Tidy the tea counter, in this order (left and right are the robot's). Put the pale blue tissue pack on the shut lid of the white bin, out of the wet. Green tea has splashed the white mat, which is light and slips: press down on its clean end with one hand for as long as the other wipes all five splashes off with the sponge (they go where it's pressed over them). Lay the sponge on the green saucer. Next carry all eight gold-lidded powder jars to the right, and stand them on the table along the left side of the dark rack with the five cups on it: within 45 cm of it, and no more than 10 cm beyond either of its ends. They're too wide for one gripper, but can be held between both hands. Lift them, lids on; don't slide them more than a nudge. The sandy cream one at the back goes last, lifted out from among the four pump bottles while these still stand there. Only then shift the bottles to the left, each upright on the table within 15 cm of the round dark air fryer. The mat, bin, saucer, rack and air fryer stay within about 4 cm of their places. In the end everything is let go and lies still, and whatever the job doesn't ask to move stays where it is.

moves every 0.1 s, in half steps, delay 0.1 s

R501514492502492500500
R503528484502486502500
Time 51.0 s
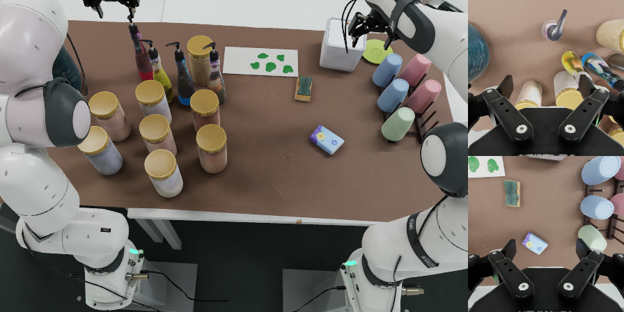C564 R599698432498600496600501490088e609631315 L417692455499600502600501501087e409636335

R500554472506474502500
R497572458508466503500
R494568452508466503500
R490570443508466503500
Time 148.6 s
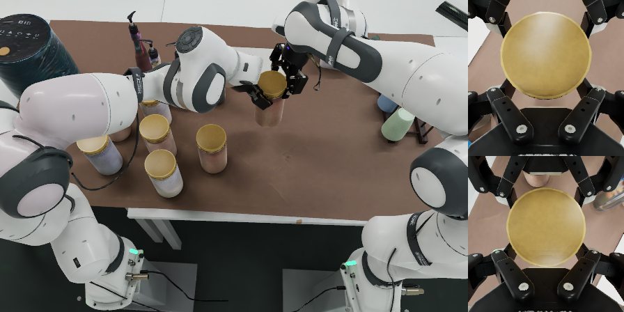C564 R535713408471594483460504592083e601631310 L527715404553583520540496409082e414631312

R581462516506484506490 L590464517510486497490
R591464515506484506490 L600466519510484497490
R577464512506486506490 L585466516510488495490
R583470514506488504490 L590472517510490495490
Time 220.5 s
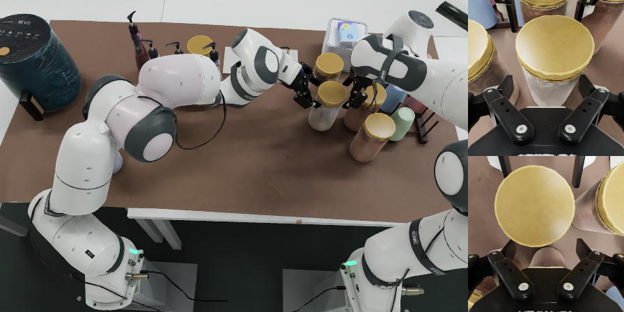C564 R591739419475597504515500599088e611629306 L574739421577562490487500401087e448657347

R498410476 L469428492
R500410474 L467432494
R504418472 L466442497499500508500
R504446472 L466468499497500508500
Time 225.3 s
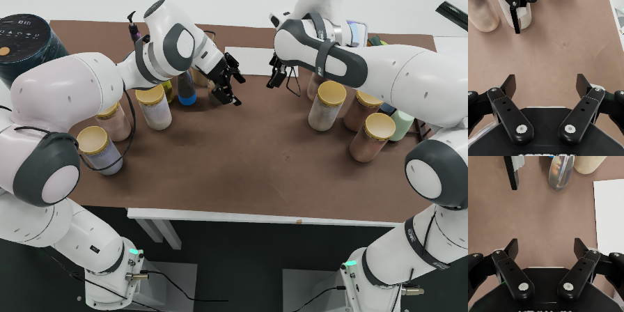C564 R528720423472596505515500599083e599632315 L508717405560579488483498401082e413631312

R419506492 L423492490506506504500
R417506488 L421492490506506504500
R417508484498502500500 L417494490506506504500
R408508477 L407494493506506506500
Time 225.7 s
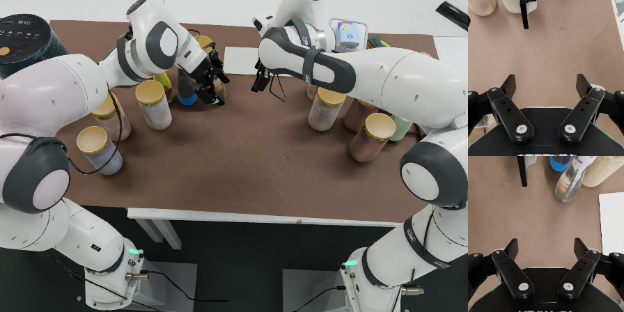C564 R517719419471596505516500599083e597633316 L495717405556582488483498402082e410630308

R421508484 L425494494506506504500
R418510480500502500500 L423494494508506503500
R416510480 L421494494508506503500
R406510473498502502500 L409496495506508504500
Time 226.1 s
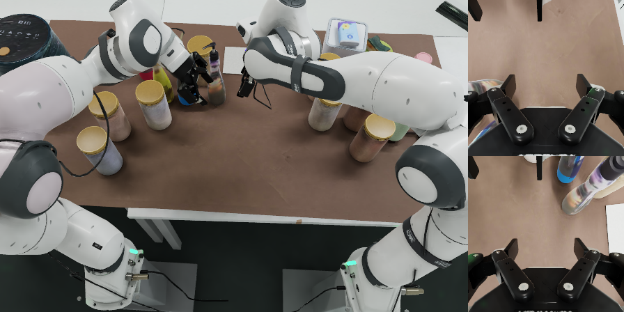C564 R506720414471596505517499599083e595633316 L483717406552584489482498402082e407630305

R420510480 L427494493506506502500
R416510482 L426494498506506504500
R413512486500502500500 L422498500508508503500
R401512485500504500500 L412498501508508505500
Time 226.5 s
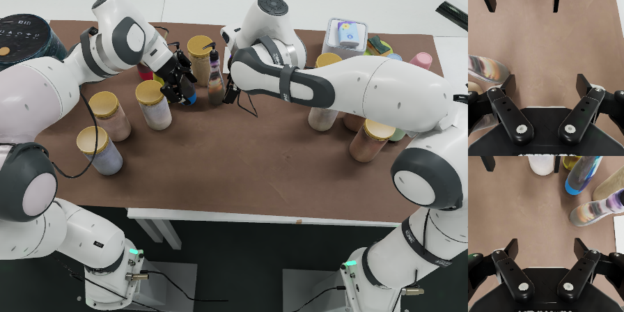C564 R496720409470595506517500599083e592634317 L471718406549586489482498402082e405630303

R413514488 L430498499506508504500
R409516493 L428498503506506504500
R406516499498502502500 L426500505506508504500
R394516502498504502500 L417502510506508506500
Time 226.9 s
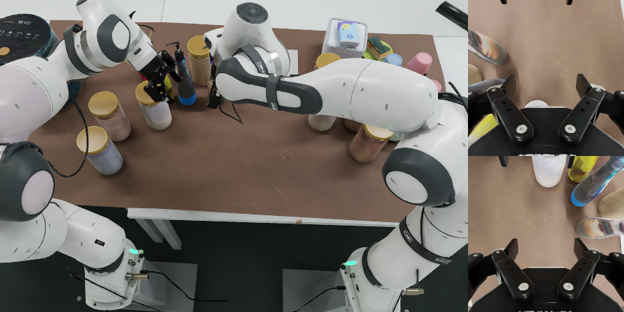C564 R485720406470595507519499598083e588636319 L459719408545588489481497402082e404630301

R410516503 L432500507506508504500
R405520511 L433500513506508504500
R401520517498504502500 L431502519508508505500
R391522522 L422506526509508507500
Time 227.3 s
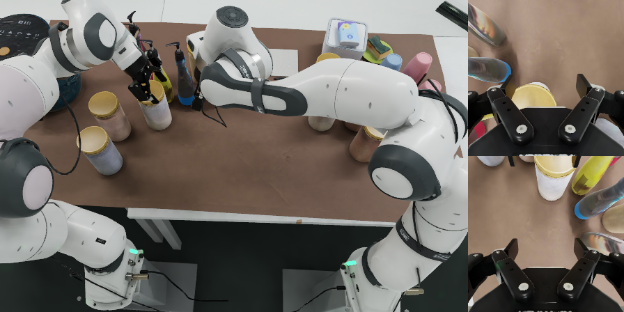C564 R473721405469595507520499598083e583640323 L447721409541590489480497402082e403630301

R407522519 L438504523506508504500
R410524527498504502500 L442506530504508504500
R418524530 L449510536504508506500
R424522534 L451514542504508506500
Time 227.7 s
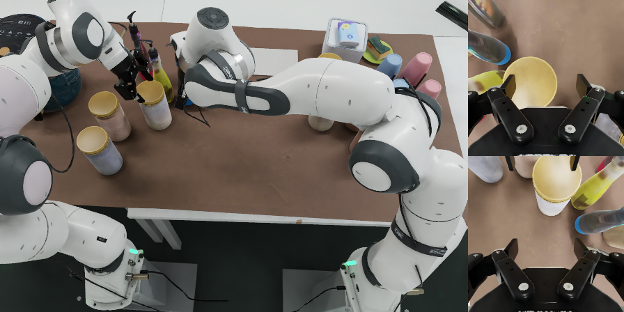C564 R461723407467594508522499598083e576645328 L436722411538592491480499402082e402630302

R432520529496502498500 L457514543504508506500
R440520525 L463512543504508504500
R453518518 L477508536504508502500
R461518515498502498500 L483506535504508502500
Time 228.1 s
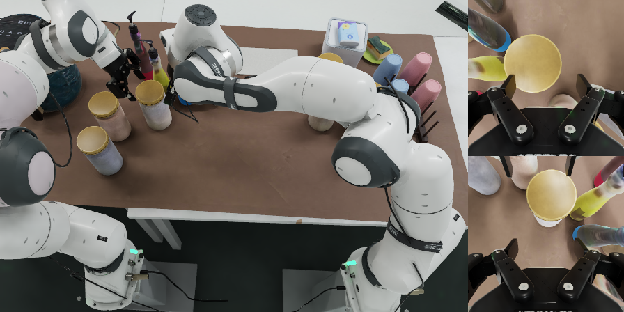C564 R454724411466594508523500597083e571651333 L429724414535593491479498402082e403630304

R467518514 L484506533504508502500
R469516512 L484506533504508502500
R471516512 L484506533504508502500
R471518510 L484506533504508502500
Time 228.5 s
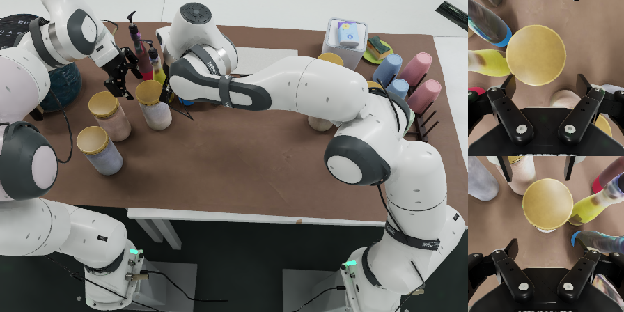C564 R451724413465593509524500597083e568654335 L427726416533594491479498402082e403630307

R469520510 L484506533504508502500
R473520508 L488504531504506500500
R476518506 L492502529504506500500
R482518503 L496500524504506500500
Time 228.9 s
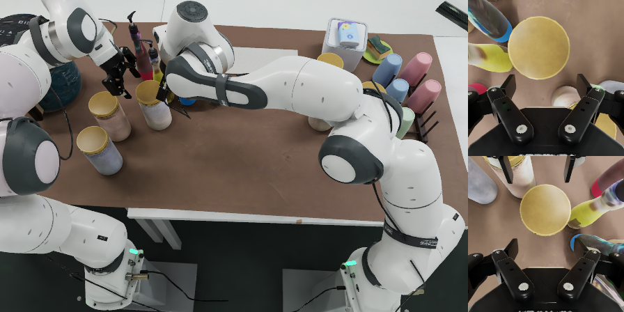C564 R448725415465593508524500597083e566657337 L425727418532594490478498402082e403630308

R486516501 L498498522504508500500
R488516499 L500498522504508500500
R490514497 L499498520504508500500
R488512497 L499500518504506500500
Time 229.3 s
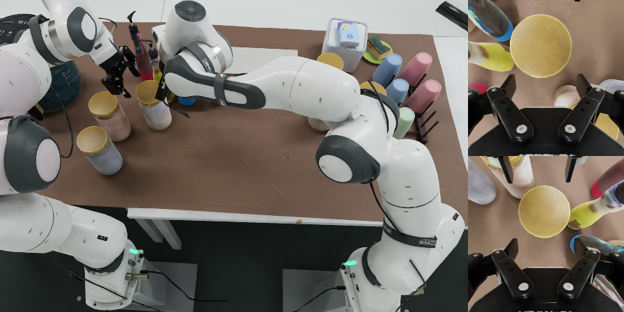C564 R448726415466594508524500597083e565659337 L425726419532594491477498403082e404630309

R490508499 L501502512
R494504502 L501502508
hold
R504498502
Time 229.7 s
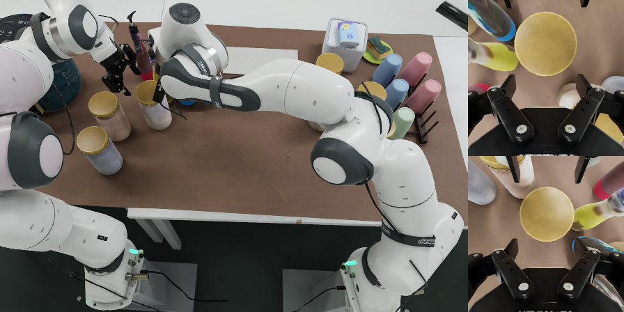C564 R446727415467594508524500597083e563661337 L425727421531594491475499403082e404630311

R504498500
R504498498
R504498498
R504498498
R504498498 L502498498
R504498498 L504498498
R504498498 L504498498
R504498498 L504498498
R504522496 L506520496
R502544496 L508544493
R498568496 L511568491
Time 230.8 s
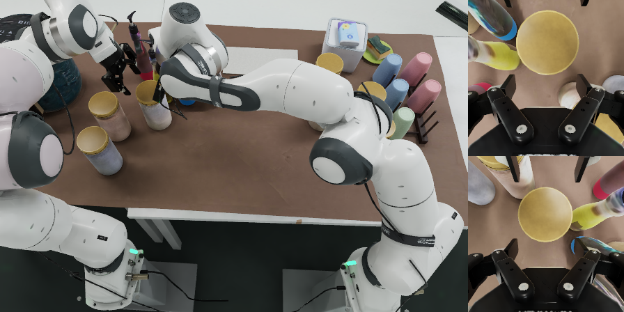C564 R446728415468594508524500597083e563661338 L424727421531595492475500403082e404630312

R492578501 L515580491
R490566505 L518566493
R481554509 L525554492
R473542512 L534540493
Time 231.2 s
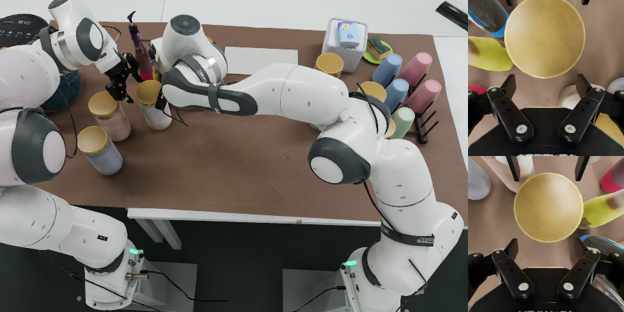C564 R446737414469595507524501597083e562662338 L425737420531595492476500403082e405630313

R471530512 L534530493
R463518513 L535520491
R457510513 L533512491
R457506513 L533508491
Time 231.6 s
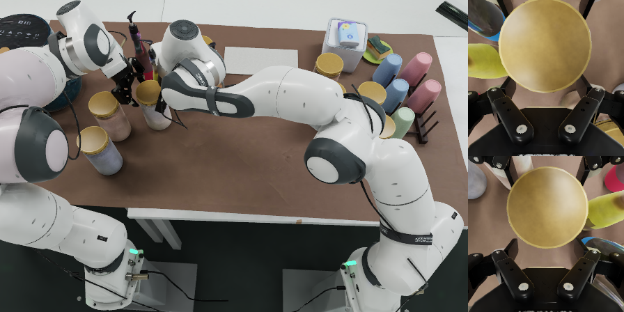C564 R445741415469595507524501597083e561665339 L428740419531595492475500403082e405631315

R459506513 L533506491
R465508511 L531504492
R471508510 L525504492
R479508508 L519504493
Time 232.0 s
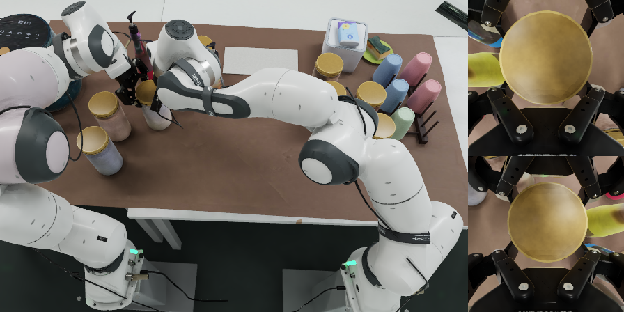C564 R441741416468594507524500597083e559668340 L431741419531595491473500404082e406631315

R480508505 L518504493498494498500
R484506503 L518504493498494498500
R484506501 L516504493
R484506501 L516502493
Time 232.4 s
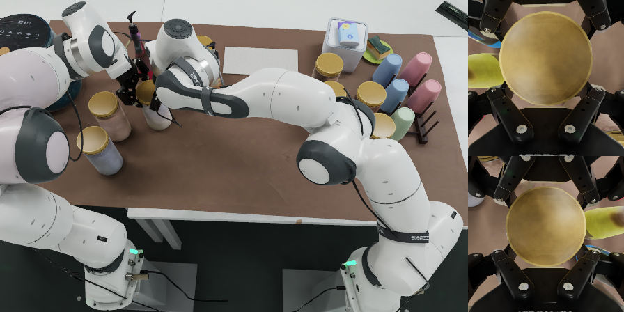C564 R441741417468594507524500597083e558670341 L431741419532594491474500403082e406631315

R488506501 L510502495
R494506498 L506502496
R496508498500504504489 L504504496500498498489
R496508498502504504489 L504504496500498498489
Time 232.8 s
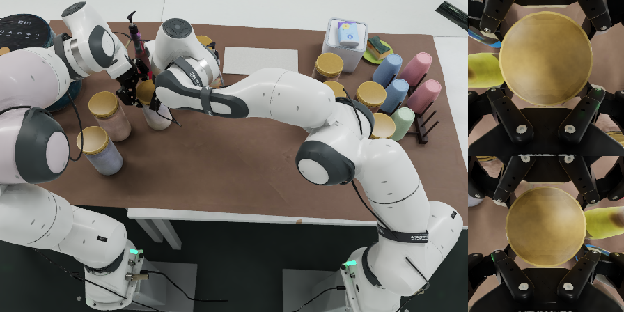C564 R441741417469595507523500597083e558670341 L431741419532594492475500403082e406631314

R496508498502502504489 L504504496500498498490
R496508498 L504504496
R496508498 L504504496
R496508498 L504504496
R496508498 L504504496
R496508498 L504504496
R496508498 L504504496
R496508498 L504504496
R496508496 L504504496
R496508496 L504504496
R496508496 L504504496
R496508496 L504504496
R498508496 L504504496
R498486498 L504484498
R500464500 L506464498
R507436491 L513436489
R513408481500500504490 L519408481498496498490
R531406464500498504490 L537408461498494498490
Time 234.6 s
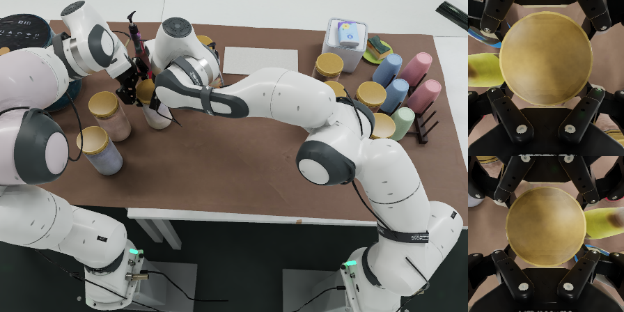C564 R441739417469595508523500597083e558669340 L431739419532594492475501403082e406630313

R546418448498496504490 L550418444498490500490
R568442443498494504490 L574442440496490502490
R586462441496494504490 L592462437496490502490
R586476445496494506490 L592474443494490502490
